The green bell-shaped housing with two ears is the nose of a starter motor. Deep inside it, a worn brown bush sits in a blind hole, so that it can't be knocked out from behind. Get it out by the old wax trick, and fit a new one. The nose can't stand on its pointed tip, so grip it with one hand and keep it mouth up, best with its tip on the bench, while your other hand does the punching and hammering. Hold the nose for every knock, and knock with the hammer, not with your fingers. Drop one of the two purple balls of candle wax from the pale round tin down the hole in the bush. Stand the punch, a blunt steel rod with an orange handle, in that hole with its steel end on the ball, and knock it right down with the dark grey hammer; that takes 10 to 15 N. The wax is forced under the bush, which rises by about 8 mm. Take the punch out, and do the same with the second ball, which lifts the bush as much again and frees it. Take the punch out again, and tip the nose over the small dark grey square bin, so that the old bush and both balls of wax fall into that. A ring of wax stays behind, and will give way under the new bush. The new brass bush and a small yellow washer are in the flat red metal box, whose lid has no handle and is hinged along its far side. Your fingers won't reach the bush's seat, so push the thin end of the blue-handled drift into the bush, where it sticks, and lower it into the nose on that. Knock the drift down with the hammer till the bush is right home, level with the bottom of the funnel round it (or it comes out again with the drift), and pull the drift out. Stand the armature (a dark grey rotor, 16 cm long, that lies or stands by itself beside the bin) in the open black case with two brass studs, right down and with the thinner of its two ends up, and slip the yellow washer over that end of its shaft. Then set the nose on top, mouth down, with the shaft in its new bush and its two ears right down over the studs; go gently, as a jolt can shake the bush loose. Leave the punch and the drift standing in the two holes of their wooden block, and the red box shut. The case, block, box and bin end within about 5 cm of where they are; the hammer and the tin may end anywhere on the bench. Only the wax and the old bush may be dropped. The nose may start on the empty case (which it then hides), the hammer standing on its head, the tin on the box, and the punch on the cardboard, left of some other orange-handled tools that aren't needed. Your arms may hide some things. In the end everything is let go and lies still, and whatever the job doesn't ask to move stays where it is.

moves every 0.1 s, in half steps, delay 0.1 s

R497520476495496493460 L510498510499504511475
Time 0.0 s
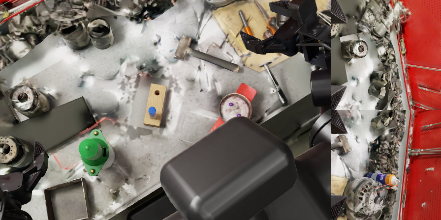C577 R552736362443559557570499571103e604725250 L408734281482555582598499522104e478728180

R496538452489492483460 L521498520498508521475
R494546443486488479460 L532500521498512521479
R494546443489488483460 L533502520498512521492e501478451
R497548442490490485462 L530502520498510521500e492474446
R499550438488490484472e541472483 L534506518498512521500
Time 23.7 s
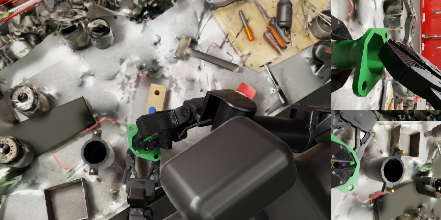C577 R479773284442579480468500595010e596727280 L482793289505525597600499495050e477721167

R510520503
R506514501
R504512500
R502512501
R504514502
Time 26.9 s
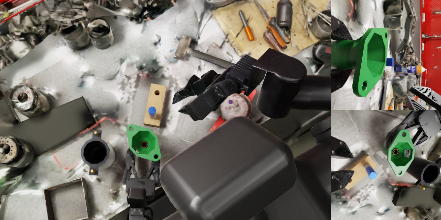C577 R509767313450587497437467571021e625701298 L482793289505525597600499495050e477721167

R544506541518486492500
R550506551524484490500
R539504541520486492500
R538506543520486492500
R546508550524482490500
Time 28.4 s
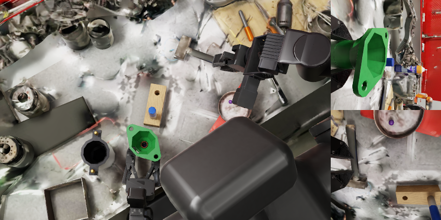C577 R538775345467590528409462517021e634677305 L482793289505525597600499495050e477721167

R532518533515488490500
R539522546520484488500
R536520535515488490500
R533520536516488488500
R536524547521484486500
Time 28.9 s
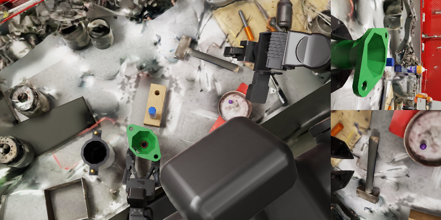C577 R547780355472588538405470500021e635677305 L482793289505525597600499495050e477721167

R530522537515488490500
R531524535513488489500
R535528546519484485500
R531526539516488488500
R529528536515488490500
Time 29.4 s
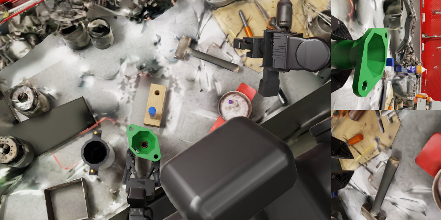C577 R556786365477585548403482484021e634680305 L482793289505525597600499495050e477721167

R530528541516486488500
R531528535514488487500
R514514521508494493500
R510514515505496496500
R512514520507494495500
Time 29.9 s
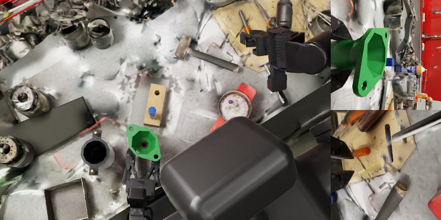C577 R562792373479581555404492474021e633683305 L482793289505525597600499495050e477721167

R515514519508494493500
R510512515507494495500
R508510511505496496500
R507508508
R504506509504498497500
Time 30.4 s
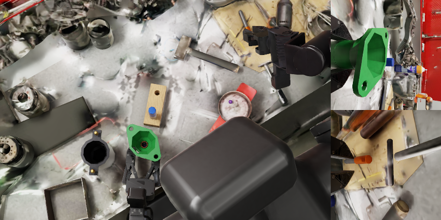C577 R565794377480579558405498470021e632685305 L482793289505525597600499495050e477721167

R504506509504496497500
R503508506504496497500
R505506507
R503504504
hold
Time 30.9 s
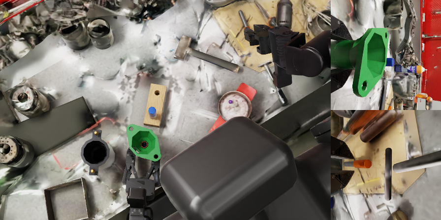C577 R566796379480578560405500468021e631687304 L482793289505525597600499495050e477721167

hold
hold
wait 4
R498514504501500498512
R496526507501500498512
R497526505500502500509
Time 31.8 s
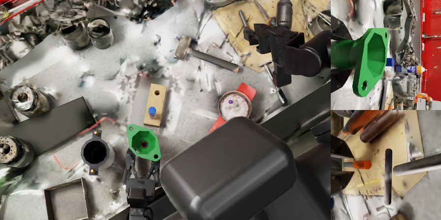C577 R566799380481577560405501468030e630688304 L482793289505525597600499495050e477721167

R499518506
R500514504
R499512502
R500512500
R500512500
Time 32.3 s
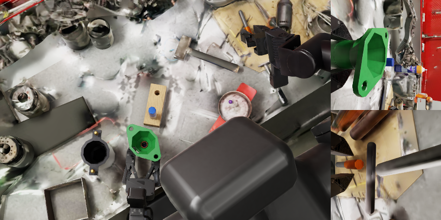C577 R566803381481577560405501469033e628692304 L482793289505525597600499495050e477721167

R499512502
R499510502
R499506502
R501504498
R502504496
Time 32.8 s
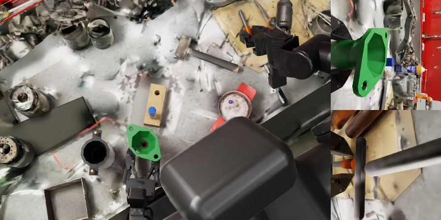C577 R565804381481577561405501469033e627694304 L482793289505525597600499495050e477721167

R502504496
R502504496
R502504496
R502504496
R502502496
R502502496
R502502496
R502502496
R502502496
R502502496
R502502496498500499467
R502502496498500499467
R507504499500500500477
R509504500500502500483
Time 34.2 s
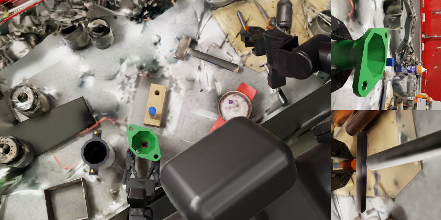C577 R564804381480577561405500468018e627694304 L482793289505525597600499495050e477721167

R509504500499502497483
R509504500499502497483
R505466496496502498490
R500428491496504500490
R474424484492508507490
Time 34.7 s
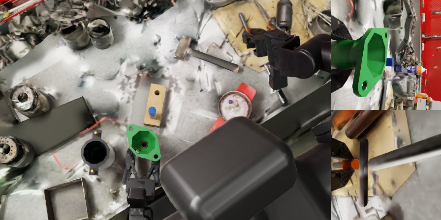C577 R566799378482579558404500470018e629691304 L482793289505525597600499495050e477721167

R457444470484514512490
R458462468485512510490
R459462471485514510490
R455460465483518511490
R458464473487514511490
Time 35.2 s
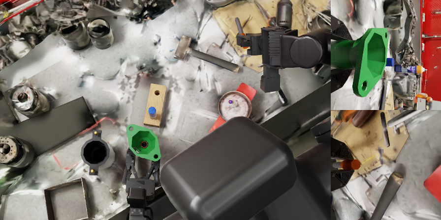C577 R557790368483586547402489484018e631685306 L482793289505525597600499495050e477721167

R460464474487512511490
R459462467483516511490
R460462474485514510490
R460460474487514511490
R454458467484516512490
